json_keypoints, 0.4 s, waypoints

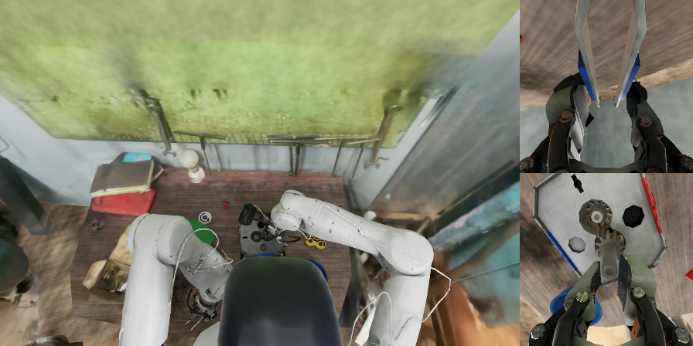R 429 -33 159, 7 23 -97, 94 -34 -1, 18. L 160 198 41, -32 28 -90, -68 -73 1, 38. Camera 78 20 1211, 49 -1 -87, 1 -100 2
{"right": {"points": [420.0, -59.7, 275.1, 411.0, -26.3, 158.7, 446.5, -38.9, 158.4]}, "left": {"points": [199.1, 163.4, 149.4, 140.6, 176.4, 41.5, 180.2, 218.7, 40.7]}}

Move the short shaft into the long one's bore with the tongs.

{"right": {"points": [419.7, -59.7, 263.0, 418.8, -29.2, 146.5, 437.6, -36.0, 146.4]}, "left": {"points": [199.1, 163.4, 149.3, 141.5, 177.5, 41.4, 179.1, 217.6, 40.6]}}
